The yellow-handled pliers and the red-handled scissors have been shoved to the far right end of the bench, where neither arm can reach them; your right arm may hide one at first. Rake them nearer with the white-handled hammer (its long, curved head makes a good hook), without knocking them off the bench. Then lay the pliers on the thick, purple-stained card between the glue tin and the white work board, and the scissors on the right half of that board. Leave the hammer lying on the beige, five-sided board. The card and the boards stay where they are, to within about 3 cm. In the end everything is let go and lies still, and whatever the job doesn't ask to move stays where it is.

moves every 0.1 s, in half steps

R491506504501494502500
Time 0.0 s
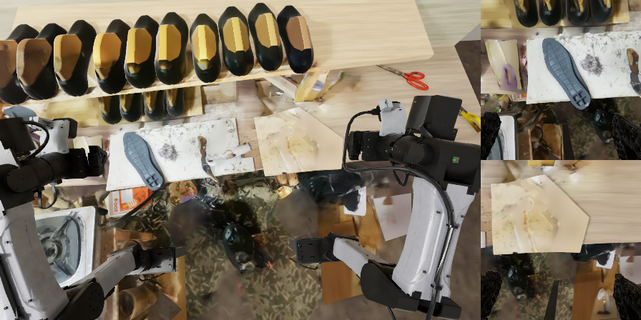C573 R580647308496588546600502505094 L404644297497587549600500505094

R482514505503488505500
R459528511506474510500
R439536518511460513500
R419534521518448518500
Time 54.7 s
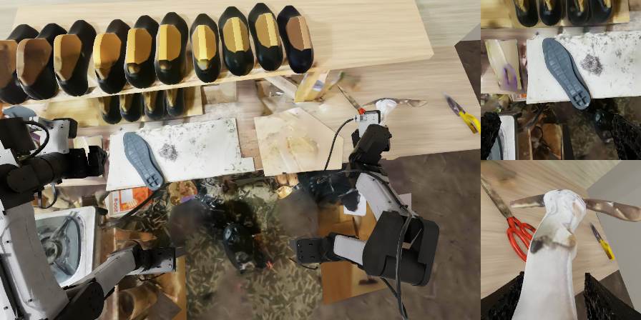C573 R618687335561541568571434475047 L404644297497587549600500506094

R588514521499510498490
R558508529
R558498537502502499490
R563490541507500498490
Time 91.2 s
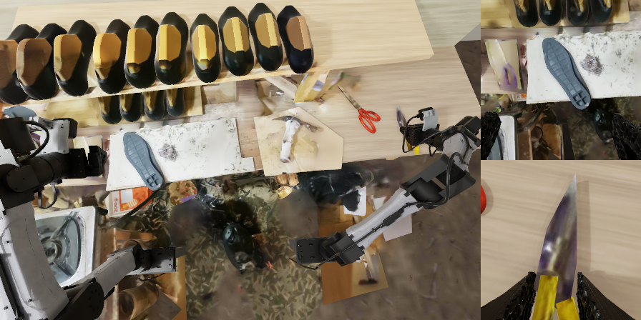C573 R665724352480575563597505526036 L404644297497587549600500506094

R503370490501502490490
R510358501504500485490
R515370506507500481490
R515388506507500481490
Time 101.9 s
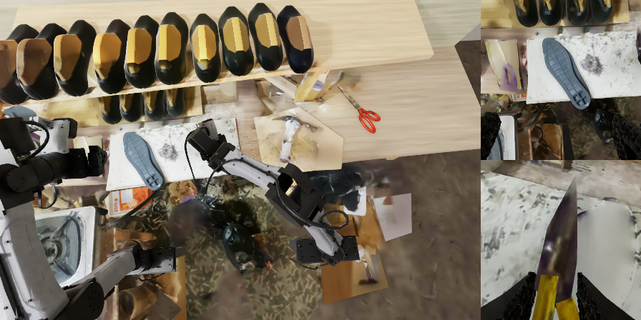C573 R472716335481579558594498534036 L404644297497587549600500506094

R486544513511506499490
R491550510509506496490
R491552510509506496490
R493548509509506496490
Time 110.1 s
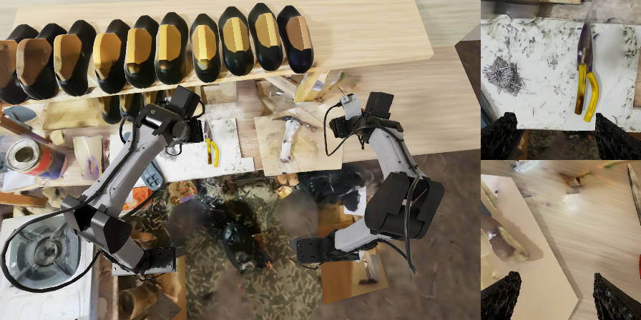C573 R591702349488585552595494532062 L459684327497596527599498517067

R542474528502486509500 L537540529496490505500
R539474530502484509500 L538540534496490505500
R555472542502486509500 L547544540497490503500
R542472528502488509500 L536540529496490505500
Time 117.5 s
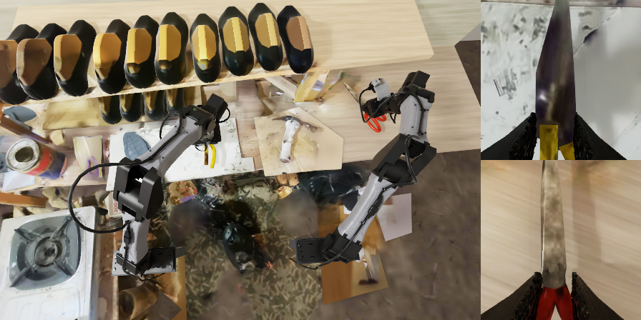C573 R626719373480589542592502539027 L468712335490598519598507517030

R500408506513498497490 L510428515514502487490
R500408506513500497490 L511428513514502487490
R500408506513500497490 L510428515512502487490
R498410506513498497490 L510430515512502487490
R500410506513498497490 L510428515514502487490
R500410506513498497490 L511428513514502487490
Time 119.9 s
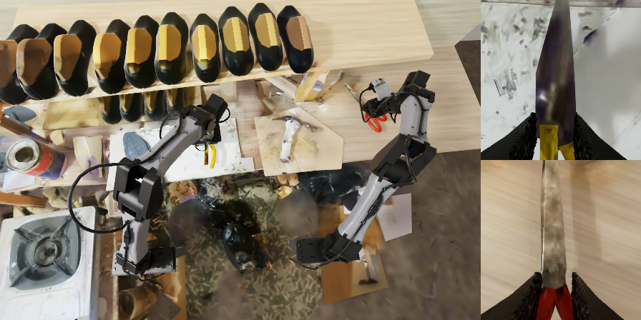C573 R626719373481589541592501539027 L468712335490598519598507517030

R498490501
R498490501
R496476499 L494480500
R495462495 L490464499
R490430483 L467438493
R486398469 L445414489
R477390448503496503490 L422412488505498495490
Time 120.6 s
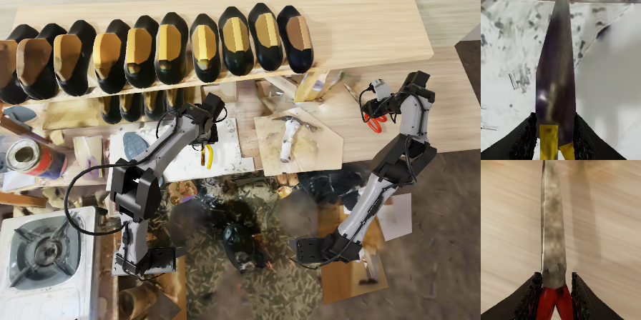C573 R625718371480590540592503539027 L464708334489598517598508518030

R471380434506494502490 L409422483507498496490
R468378429509492498490 L406446473
R480390455513492497490 L439472481
R480406455515490498490 L446480487504506495490
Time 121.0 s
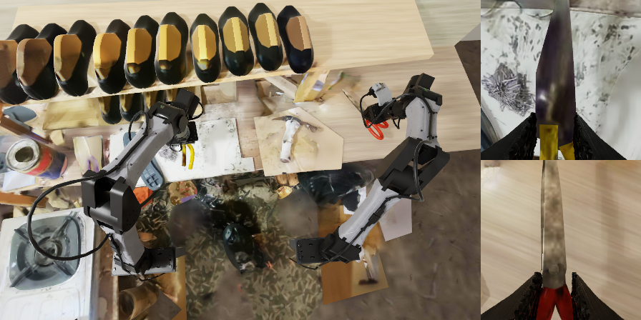C573 R620710361479591536591505541027 L449701331488598517597509521030

R478420446515490498490 L441478488504506493490
R466426428513490499490 L428470484506504493490
R478420452517490499490 L445464497510504493490
R471414469521490498490 L448466500513504491490
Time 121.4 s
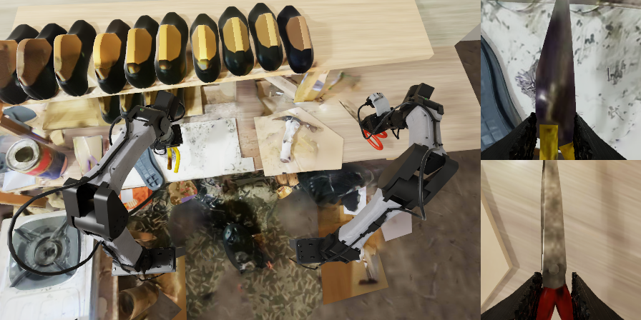C573 R616708349477592533590506543027 L436700327487598515597509523030

R462418473523488498490 L446472499511506491490
R444428457518488501490 L433476494508506492490
R452430470518488501490 L446476499508504492490
R445430482520488502490 L446478501510506493490
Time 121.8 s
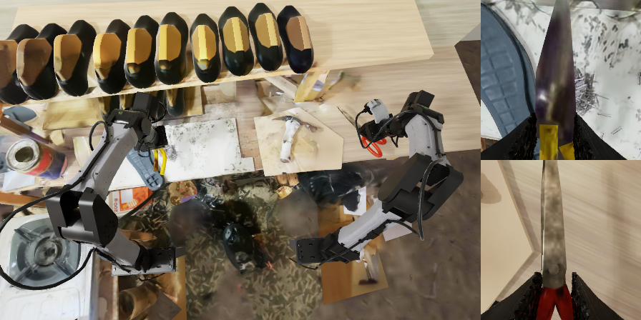C573 R612705342478592534589505545027 L425698325487598515596508525030

R428434490520486502490 L443480503510508493490
R405440484518484503490 L432482499510506493490
R421438492517488505490 L447480504512506493490
R424440495517490505490 L446482506512506493490
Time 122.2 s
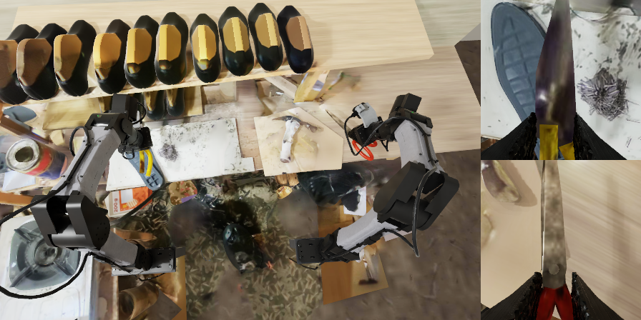C573 R601704338476591533586504551027 L413698323488598515596508527030

R423442495517494505490 L445484510512508493490
R404448487515492506490 L433488510512508493490
R421446494515492506490 L445488510512506495490
R424446495515494504490 L443490509512506495490
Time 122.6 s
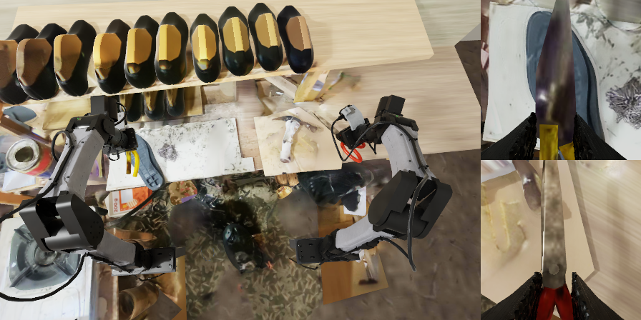C573 R589703336474591533583504555027 L402699323488598516596507529030

R425450493515496504490 L444490513512508495490
R409454485513494504490 L432492514512508493490
R427452492513496504490 L444492513512506495490
R433452496514498502490 L441494517512508495490
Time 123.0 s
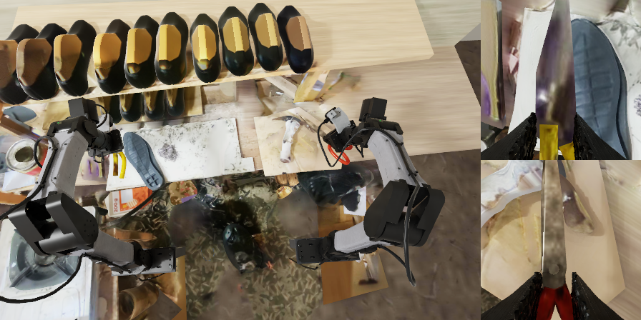C573 R577702333471590533581505559027 L391699321489598517595506530030

R432456497514498502490 L440496522512510495490
R417460491512496501490 L428498526512508493490
R431458495512496501490 L440498529512506495490
R434456498512498501490 L437500530512506495490
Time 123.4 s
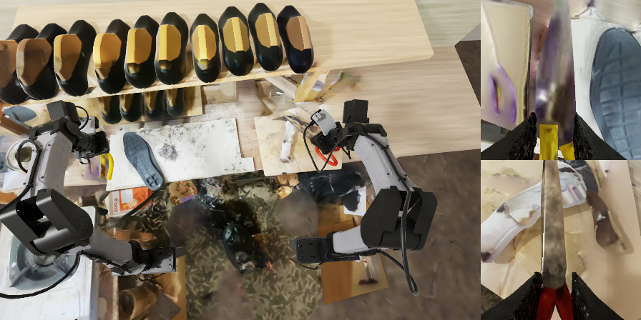C573 R566702331470590531578505562027 L380699320490598517595504532030

R433458502512500501490 L436500530512508495490
R417460499512498501490 L423500530512508495490
R434460500513498504490 L437500526511506497490
R435460500513500504490 L440504522511508497490
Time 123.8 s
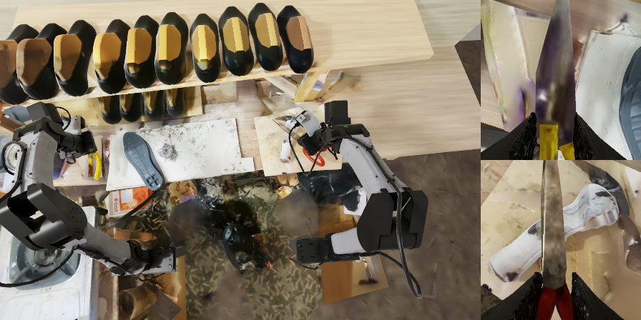C573 R554703330469590530576504565027 L368700320490598518594504533030

R432460504513500504490 L443508524512508495490
R415460505513498504490 L434512529512508495490
R430460505513496504490 L447508527511506497490
R435462509513498506490 L458520523511508497490
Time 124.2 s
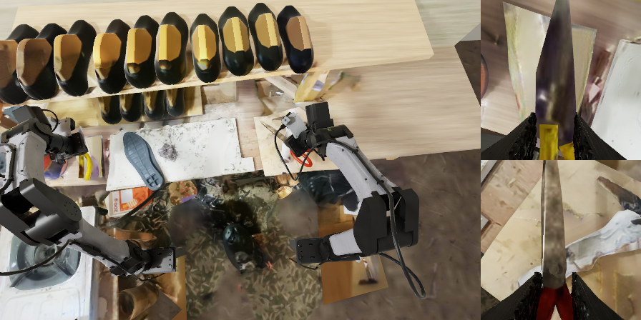C573 R542703329468590530573503568027 L359703320491598518594503533030

R432464512511500505490 L473532523511510497490
R415466513511498505490 L472546527511508497490
R427466515511498505490 L478540525511506497490
R429466522511498505490 L484542520509506496490
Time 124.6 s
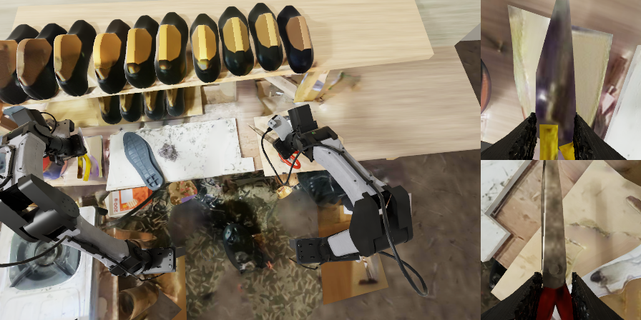C573 R532703327467590528571503571027 L356707321491598519595502532030

R426464525513500506490 L491544518509506496490
R409464526513498506490 L493550519509506496490
R423462522513498506490 L496546515507506496490
R425464524510498507490 L496538515507506496490
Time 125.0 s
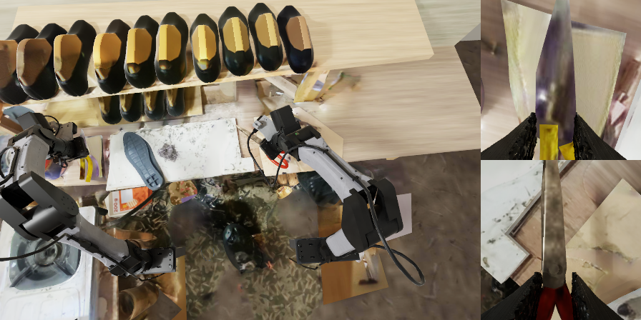C573 R521704327466590528568503573027 L355712321491598519595503531031

R423462524510500507490 L498528516509506496490
R406464523510498507490 L498526516509504496490
R422464518510498507490 L500524515508504494490
R422464518510498507490 L500520515508504494490
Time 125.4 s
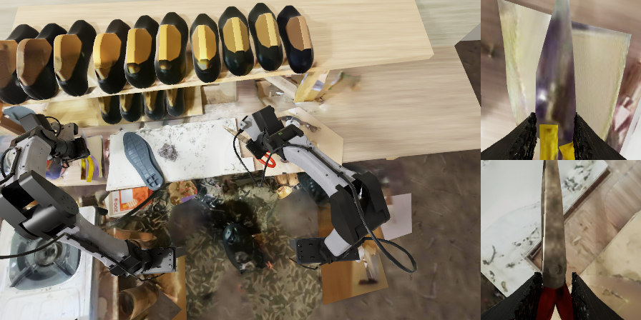C573 R509704328466590527566503575027 L354714321491597520595503531031

R422464519510498507490 L501518513508504494490
R405464521510496507490 L501516513507504496490
R423466514509496507490 L501516513505504495490
R424468512509498507490 L501516511505504495490
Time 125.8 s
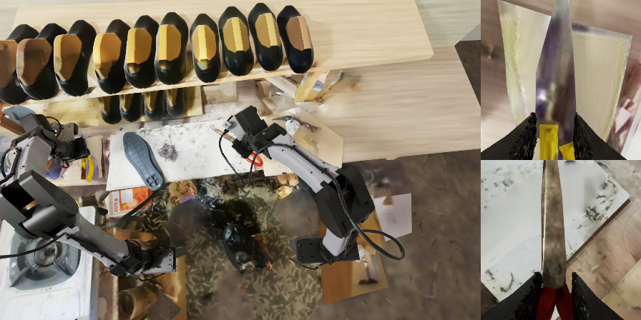C573 R498704328464589527563502578027 L354714322491597521595503531031

R422468511507498506490 L501516511505504495490
R407468513507496506490 L501516511505504495490
R426468506505496505490 L503516511505504495490
R431480501 L501516511505504495490
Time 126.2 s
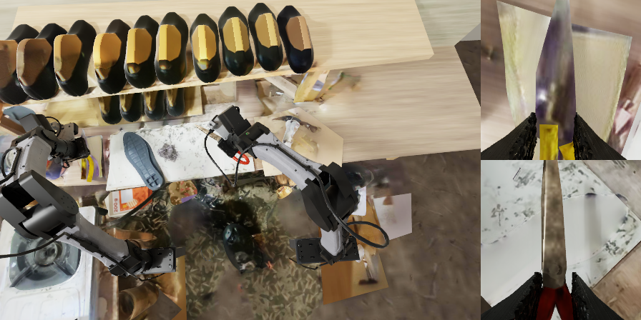C573 R485705329462588528560501580027 L354714322491597521595502531031

R432488499503498503490 L502514509505504495490
R431492503 L502512509505504495490
R438508497 L502510507504504495490
R454514500 L502512507504504495490
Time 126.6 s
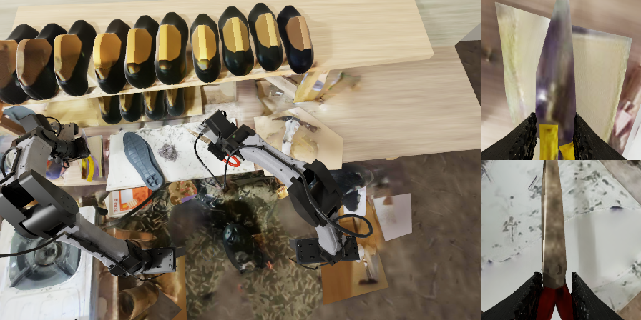C573 R477710328463589525558501581027 L354715322491597521595502531031

R462512508505502505490 L502510507504504495490
R467500515508502508490 L502510507504502495490
R471494515508502508490 L502508507503502497490
R471490515510502509490 L502508507505502497490
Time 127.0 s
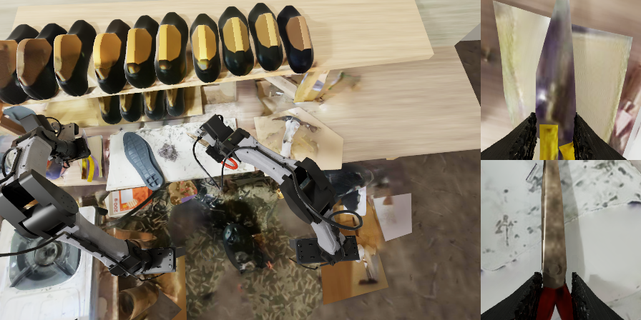C573 R476715327464590525559502581027 L354715322491597521595502530031

R474492511508502508490 L502508507505502497490
R477498508507500506490 L502508507503502497490
R482502505507500506490 L502506507503502497490
R484498504505500505490 L502506509505502497490
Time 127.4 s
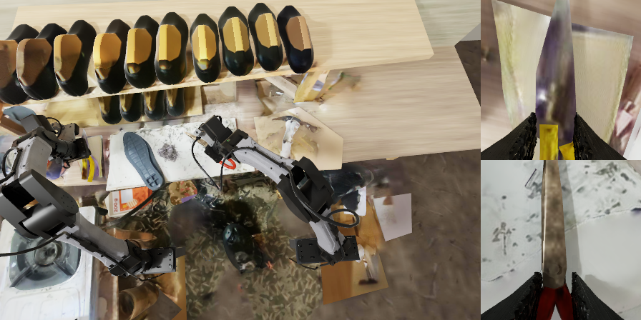C573 R474717328462589526559501581027 L354715322491597521595502530031

R484500504505500505490 L502506509505502497490
R484502504505500505490 L502506509505502497490
R487502503505500505490 L502506509505502497490
R487500501 L502506509505502497490
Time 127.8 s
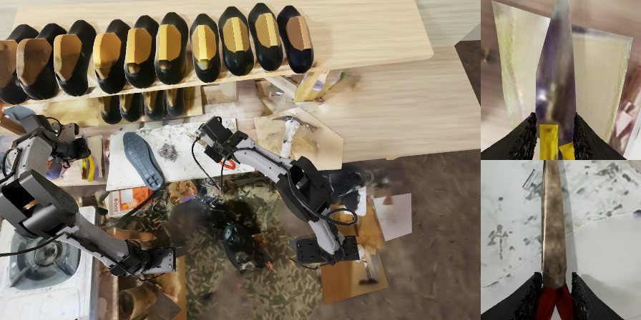C573 R473718329461588527559501581027 L354715322491597522595501530031

R490496499 L502506507
R490496497 L501506502
R490496497 L502506501
R490494497 L500504500
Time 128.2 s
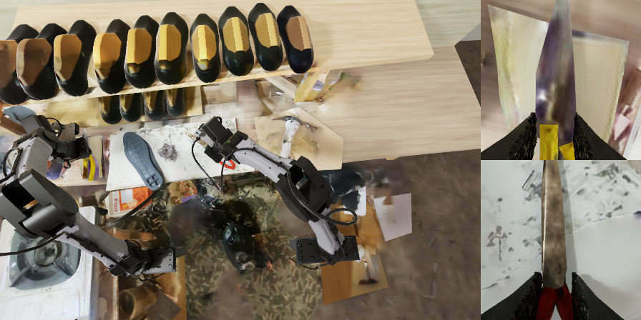C573 R473718329461588528559501581027 L355716323493597524595500530031

R490494497
R490494497
R490494497
R490494497
R492494498
R494494500
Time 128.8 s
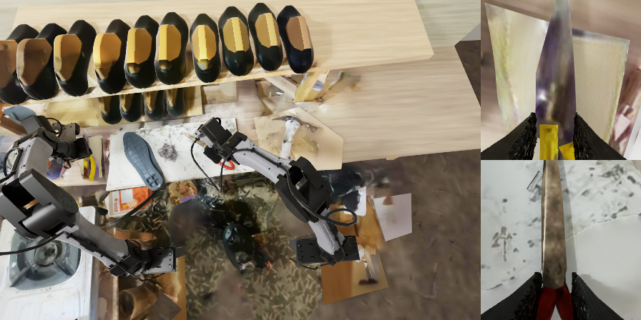C573 R472718328460588527559501581027 L355716323493597523595500530031

R497496503
R499496504
R499496504
R499496504
R499496504
R499496504
R499496504
R499496504
R499496504
R499496504
R499500504 L500500500
R499504502
R499506502 L500502500
R502510501
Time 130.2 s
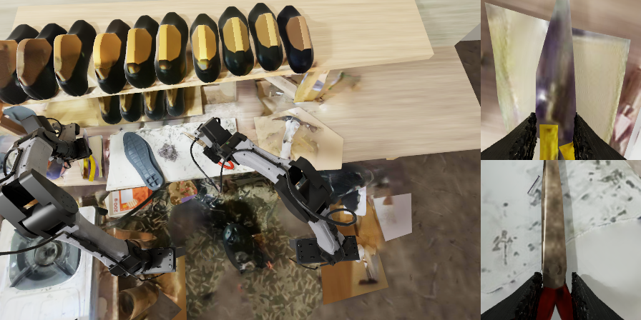C573 R472718329460587528559501581027 L355716323493597523596500530031

R502508501 L500502500500500500505
R502506499
R502504501
R502504501
R502504499
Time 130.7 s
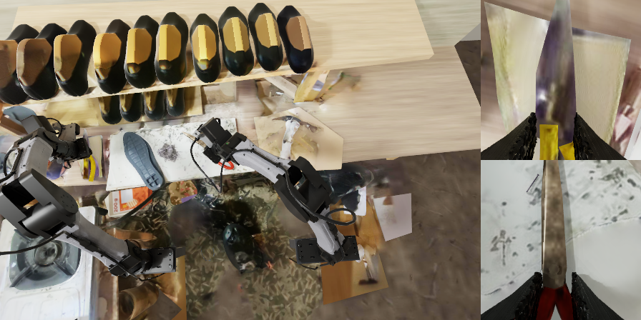C573 R472719329460587528559501581027 L355716323493597523596500530031

R502504499499500498514 L500502500500500500516
R502504499499500498513 L500500500500500500516
R502504499499500498511 L500502500500500500511
R502502499
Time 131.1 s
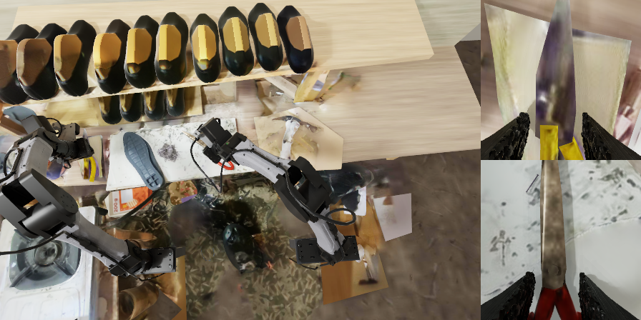C573 R472719329460587529559501581039 L355716323493597524596500530046

R502504499
R502504499
R502504499498500499517 L501496496498500499509
R502502499498500499517 L501490496498500499509
